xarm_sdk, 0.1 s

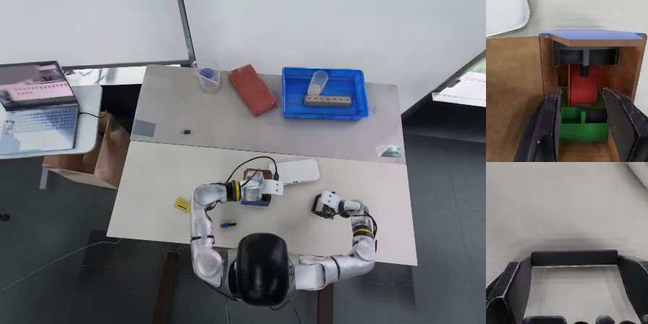R 241 -250 14, 21 61 -77, 95 -33 0, 63. L 260 -15 88, -1 -15 -99, -100 5 0, 31. Camera 43 50 1084, 32 0 -95, 3 -100 1
right.set_servo_cartesian([241.5, -249.8, 14.0, -179.8, -39.8, 70.8])
right.set_gripper_position(660)
left.set_servo_cartesian([260.5, -14.6, 87.9, 179.8, -8.5, -92.9])
left.set_gripper_position(321)

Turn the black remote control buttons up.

right.set_servo_cartesian([242.3, -250.4, 17.0, -179.0, -36.8, 69.0])
right.set_gripper_position(233)
left.set_servo_cartesian([260.0, -15.0, 94.7, 179.8, -8.5, -92.8])
left.set_gripper_position(316)
